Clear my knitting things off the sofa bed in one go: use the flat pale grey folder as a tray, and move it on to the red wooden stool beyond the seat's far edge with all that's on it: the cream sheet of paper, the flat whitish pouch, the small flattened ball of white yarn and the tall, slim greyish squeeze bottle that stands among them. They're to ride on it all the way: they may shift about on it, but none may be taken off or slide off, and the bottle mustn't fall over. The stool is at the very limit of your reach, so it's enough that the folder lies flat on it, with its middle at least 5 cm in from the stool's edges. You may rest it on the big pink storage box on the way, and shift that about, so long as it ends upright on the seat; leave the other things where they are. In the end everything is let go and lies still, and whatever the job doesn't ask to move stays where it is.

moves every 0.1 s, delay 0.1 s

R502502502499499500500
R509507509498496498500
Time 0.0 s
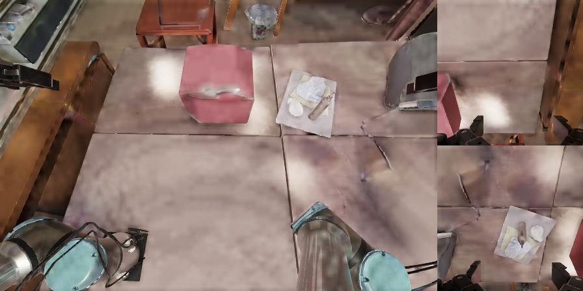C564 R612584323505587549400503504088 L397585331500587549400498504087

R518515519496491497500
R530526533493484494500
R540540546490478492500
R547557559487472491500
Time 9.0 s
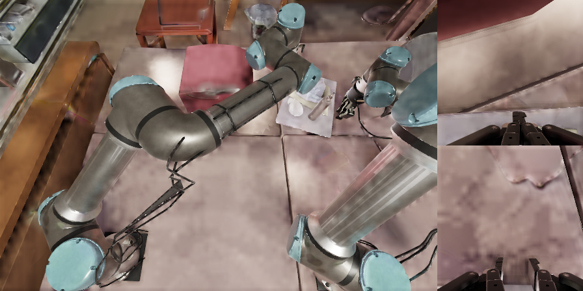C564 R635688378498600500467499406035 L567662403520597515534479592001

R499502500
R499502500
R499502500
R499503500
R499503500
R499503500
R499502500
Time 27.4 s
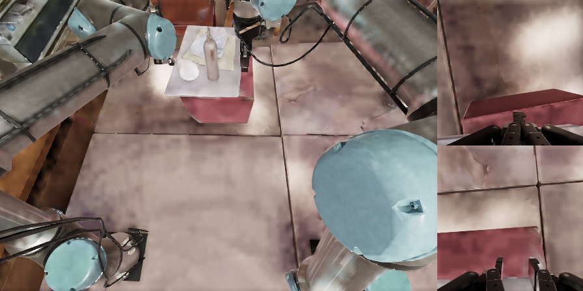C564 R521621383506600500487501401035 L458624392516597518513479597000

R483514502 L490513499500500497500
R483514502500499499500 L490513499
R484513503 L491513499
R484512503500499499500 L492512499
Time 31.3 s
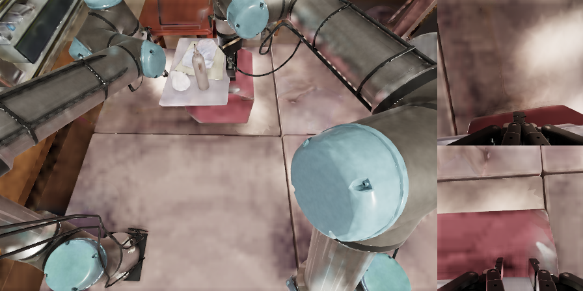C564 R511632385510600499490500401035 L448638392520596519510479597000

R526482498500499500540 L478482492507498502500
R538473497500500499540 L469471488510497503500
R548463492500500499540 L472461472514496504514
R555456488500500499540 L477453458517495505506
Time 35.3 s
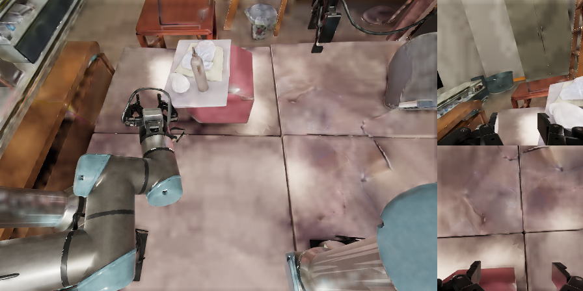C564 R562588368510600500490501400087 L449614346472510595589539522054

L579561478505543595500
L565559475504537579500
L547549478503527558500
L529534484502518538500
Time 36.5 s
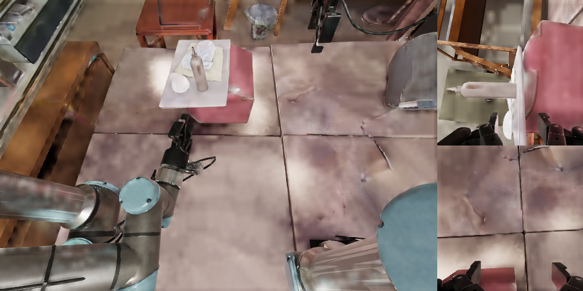C564 R562588368510600500490501400087 L474634339520499598511599499054

hold
L501500506
L504500521501499500500
L506501542502498500500
L505503563502497500500
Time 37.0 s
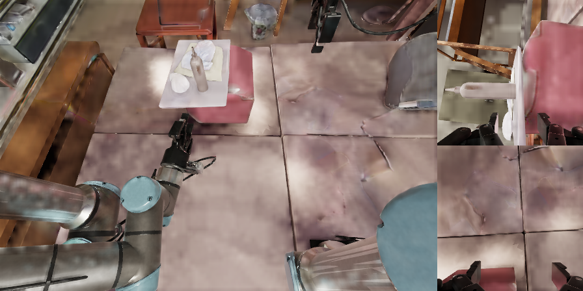C564 R562589368510600500490501400087 L474634340520499598511599499054

L502506574502496500500
L498507569502497500500
L496505552502497500500
L496504533
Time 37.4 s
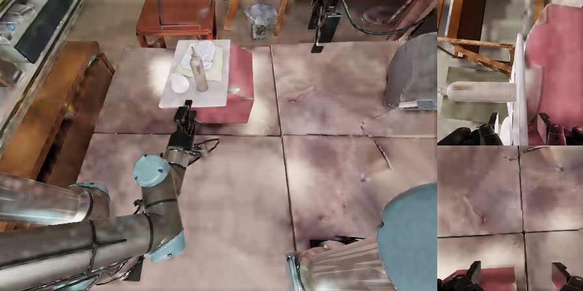C564 R562589368510600500490501400087 L475635355518498598510599500054

L497501518
L498500509
L499499505
L500499503
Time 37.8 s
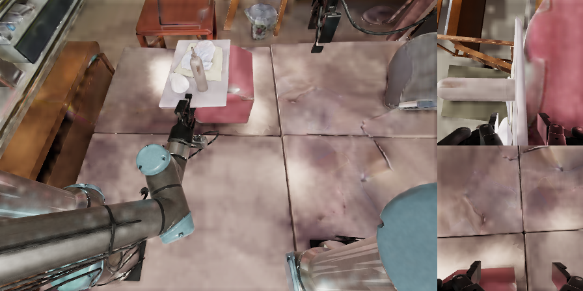C564 R562589368510600500490501400087 L475636361517497599510599501054

hold
hold
hold
hold
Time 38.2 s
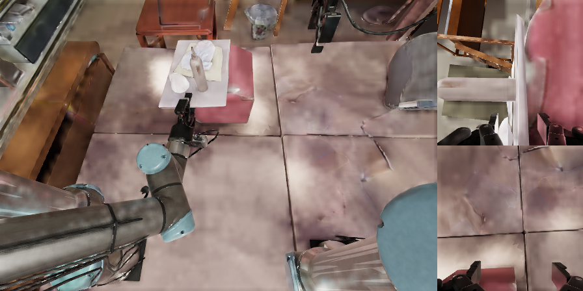C564 R562589368510600500490501400087 L475636362516497599510599502054

hold
L500500499500500500460
L500500499500500500460
L500500499500501500460
hold
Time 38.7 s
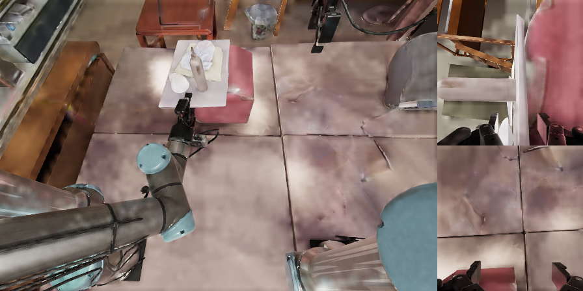C564 R562589368510600500490501400087 L475636362516497599510599502054

L500500499500501500460
L500500500500500500471
L499500500500500500486
L499500500500500500486
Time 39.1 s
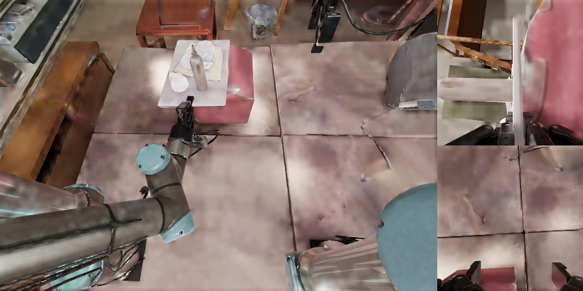C564 R562589368510600500490501400087 L475636362517497598510599502014

L499500500500500500486
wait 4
L500498501
L500496500
L500490500
L501484500
L498476503
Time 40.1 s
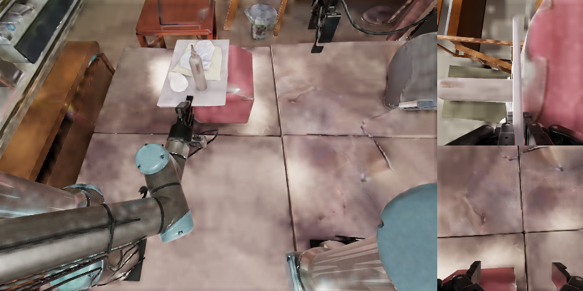C564 R562589368510600500490501400087 L474636362517497599510599502013

L495470506
L487467515499500502490
L479466522499500504490
L472464530499500507490
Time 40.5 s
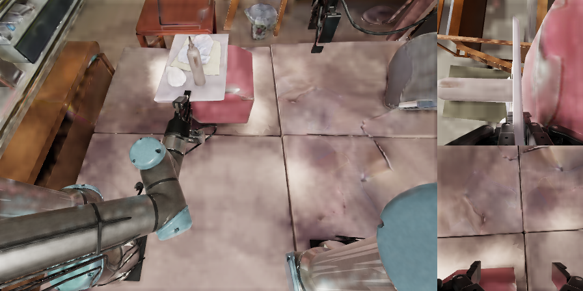C564 R562589368510600500490501400087 L473629363517497599510600501013

L466464535499500508490
L463463538499501508490
L461462539499501507490
L460462540499502505490
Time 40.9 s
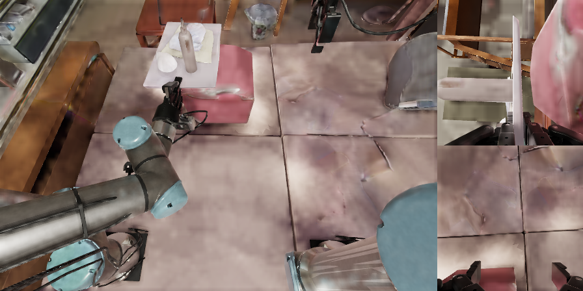C564 R562589368510600500490501400087 L466622370517499599504600500013

L460462540500502503490
L459462540
L459462540500502501490
L461463539
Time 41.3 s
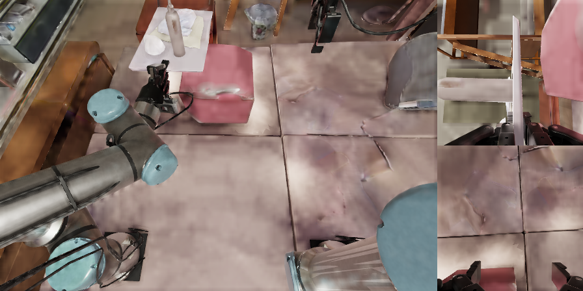C564 R562589368510600500490501400087 L455612381519500598500600500013

L462464538
L466468535
L469471532500501500490
L474476527
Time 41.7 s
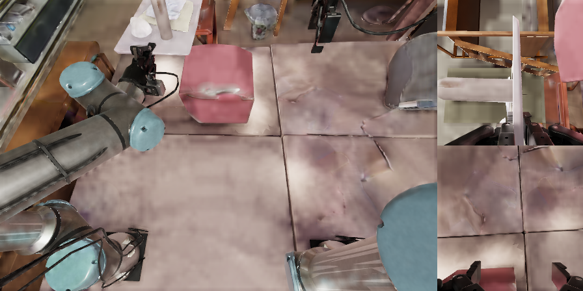C564 R562589368510600500490501400087 L447604389520500598500600500013

L478480523
L484485517
L488489513
L493493508
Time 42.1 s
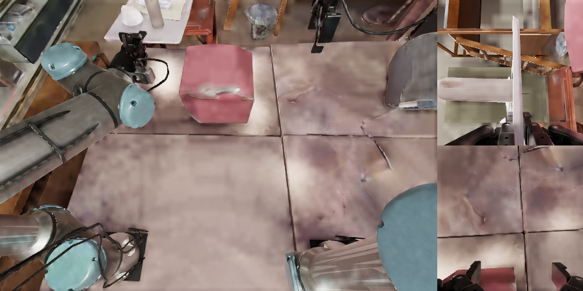C564 R562589368510600500490501400087 L441598395520500598500600500013

L496496505
L498498503
L500499502
hold
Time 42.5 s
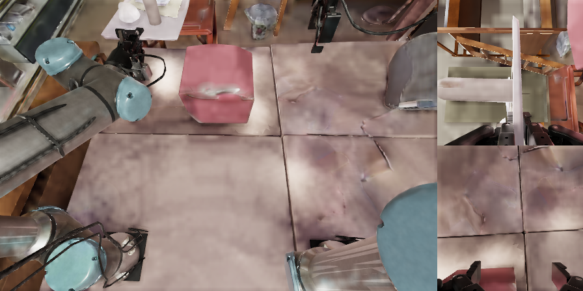C564 R562589368510600500490501400087 L439597397520500598500600500013

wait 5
L501499503
L503498512
L507497528
L510498546
L513499567
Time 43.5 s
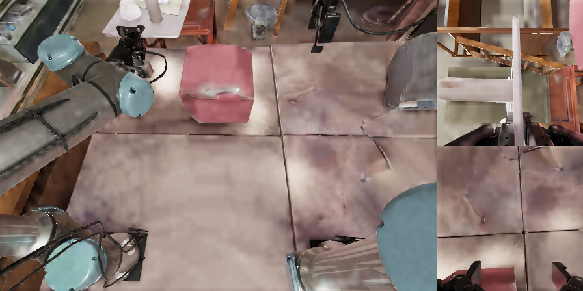C564 R562589368510600500490501400087 L440596400520500598500600500013

L514504586
L513510603501500501490
L510520618
L505531629
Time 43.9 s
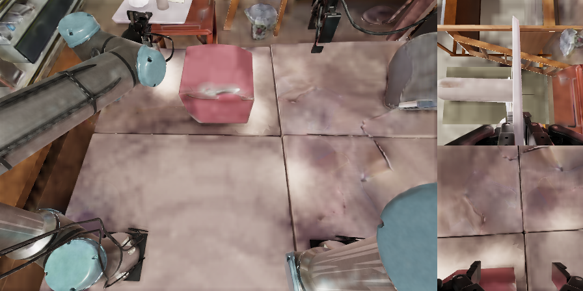C564 R562589368510600500490501400087 L444597419520500598500600500013

L502528602
L495539606
L488551610
L479567618501500500490
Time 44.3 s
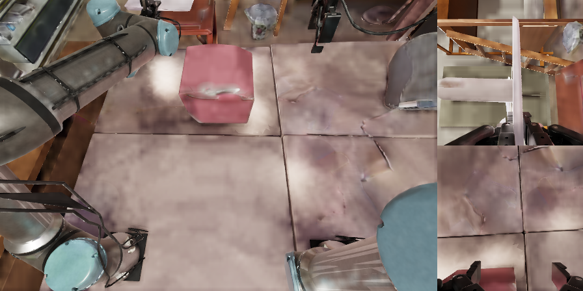C564 R562589368510600500490501400087 L445604447520499598500600501013

L481557594
L473569594
L466579590
L457592591501500501490
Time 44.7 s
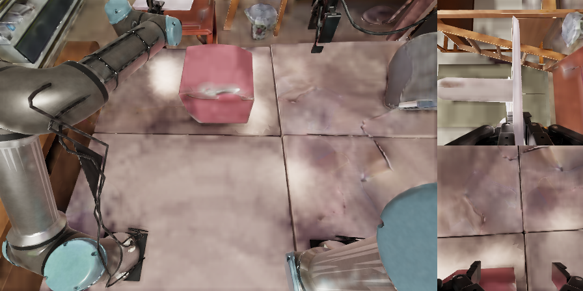C564 R562589368510600500490501400087 L440618472520499598500600501013

L463575570
L458581564
L455584556
L451589551
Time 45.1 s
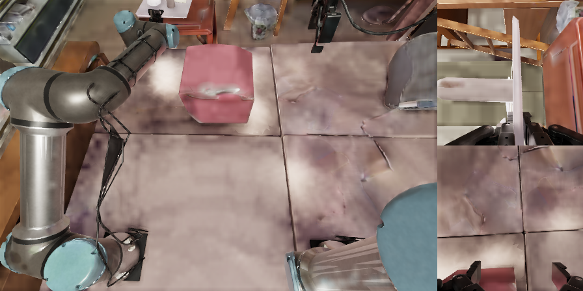C564 R562589368510600500490501400087 L432635489520498598499600502013

L450590544
L453583535
L460570525
L470552516
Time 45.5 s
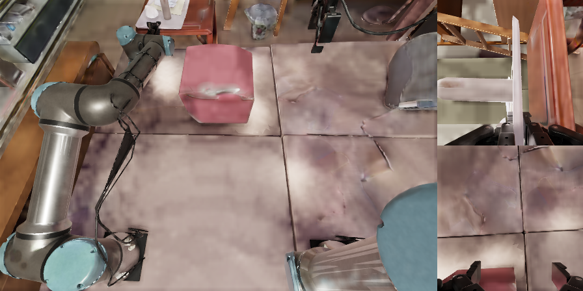C564 R562589368510600500490501400087 L420658502520498598499600502013

L480534509
L488520505
L493511502
L496506501
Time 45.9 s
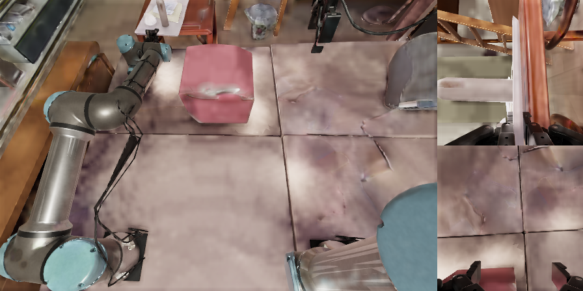C564 R562589368510600500490501400087 L414668505520498598499600502013

L498503500
L498502500
hold
hold
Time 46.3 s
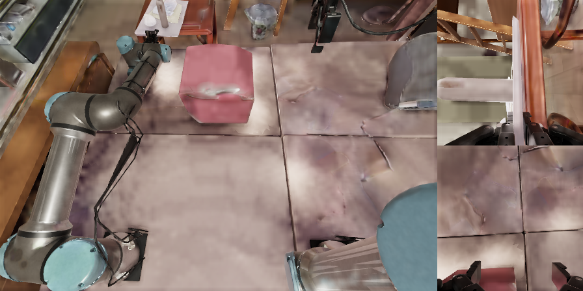C564 R562589368510600500490501400087 L414669506520498598499600502013

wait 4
L501500500
L501501500
L501502500
L501503500
L501504500
L501504500
L501503500
L501502500
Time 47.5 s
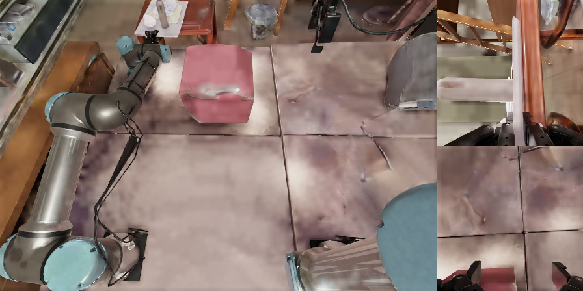C564 R562589368510600500490501400087 L413670506520498598499600502013

L501502500
hold
hold
L501501500500500501520
L501500500500500501520
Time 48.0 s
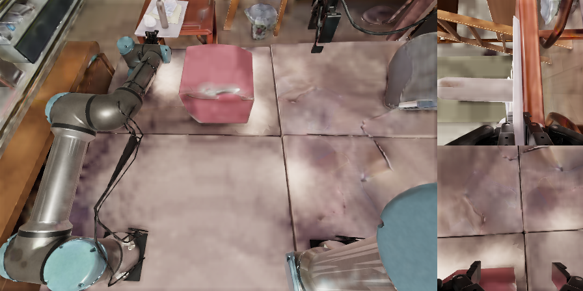C564 R562589368510600500490501400087 L413670506520498598499600502013

L500500500501500501520
L500500500501500500520
L499499500501500500518
hold
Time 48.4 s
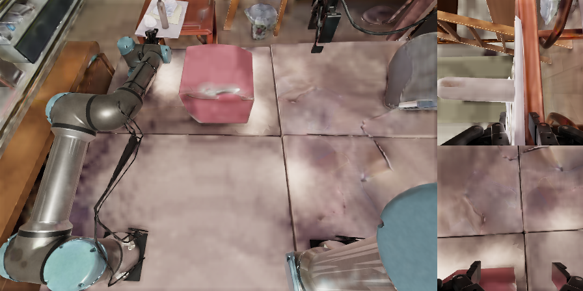C564 R562589368510600500490501400087 L414670506520498598498600503032

hold
hold
hold
hold
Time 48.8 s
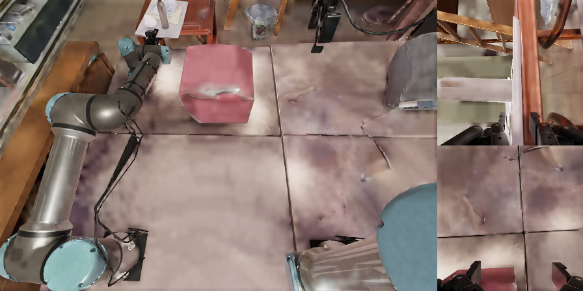C564 R562589368510600500490501400087 L414671506520498598498600503033

L499498500
L499498500
L500498500
L499498494
L498499488
L497499483
L496499479
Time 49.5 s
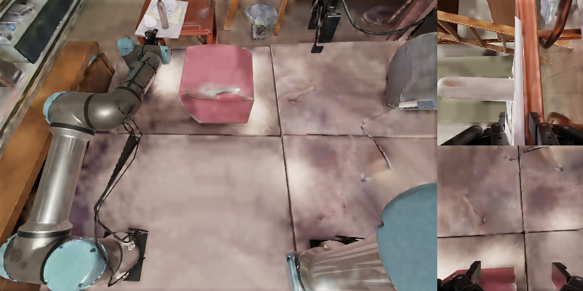C564 R562589368510600500490501400087 L413670504520497598498600503033

L495499477
L495499476
L495499476
L495499476
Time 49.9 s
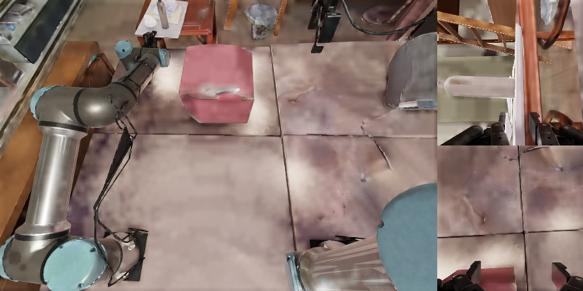C564 R562589368510600500490501400087 L412670499520497598498600503033

L497500481
L496494478500500500506
L495488475500500500506
L493479464500500500524
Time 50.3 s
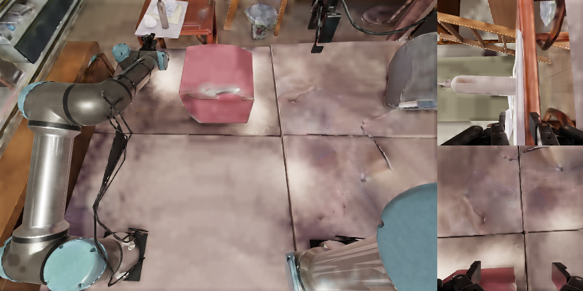C564 R562589368510600500490501400087 L411669494520497598498600503033

L491471455500500500524
L489465448500500500538
L488462443500500500535
L490466448500501500540
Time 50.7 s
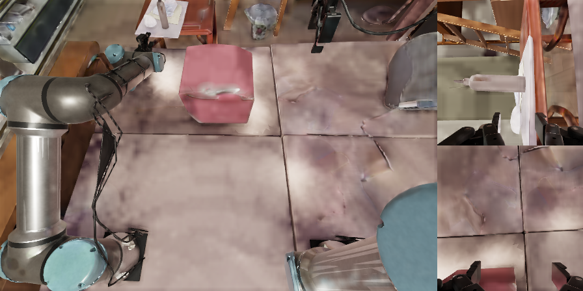C564 R562589368510600500490501400087 L409662484520497598498600503052

L491470455499501500530
L494480468499500500522
L496488480500500500513
L498494489500500500506
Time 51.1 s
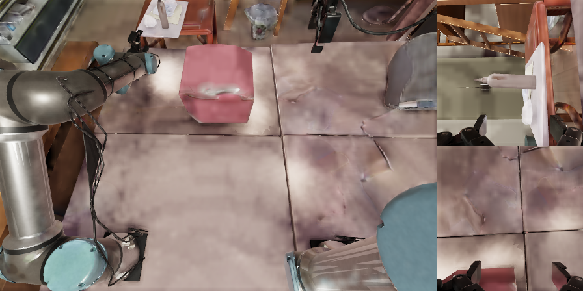C564 R562589368510600500490501400087 L407655473521498598498600503084

L499498495
L500500498
hold
hold
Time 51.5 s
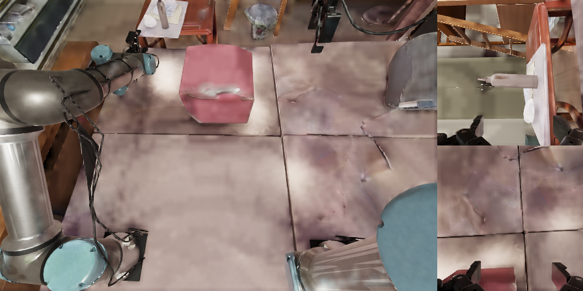C564 R562589368510600500490501400087 L406654471521498598498600503087

hold
hold
hold
hold
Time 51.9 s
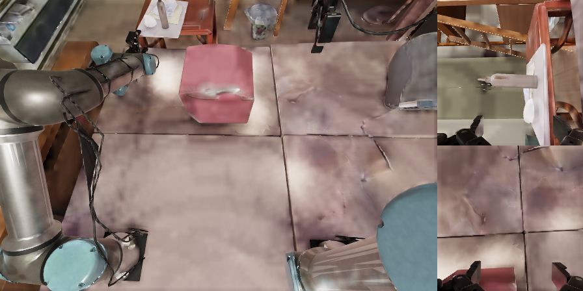C564 R562589368510600500490501400087 L406654471521498598498600503087

hold
hold
hold
hold
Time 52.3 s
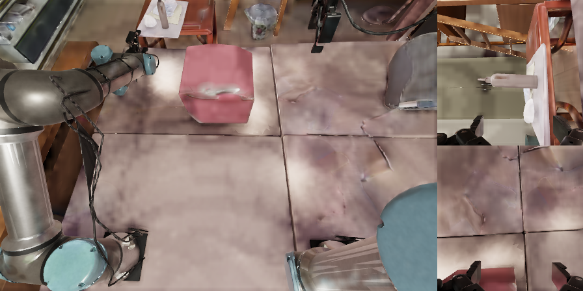C564 R562589368510600500490501400087 L406654471521498598498600503087

hold
hold
hold
hold
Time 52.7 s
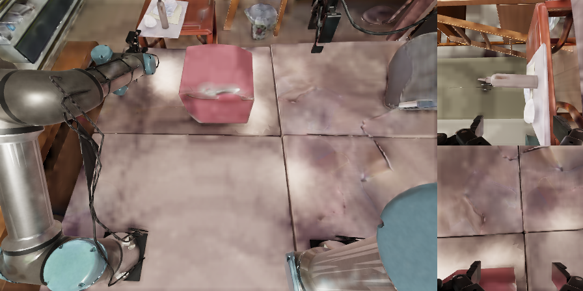C564 R562589368510600500490501400087 L406653471521497598498600503087

done
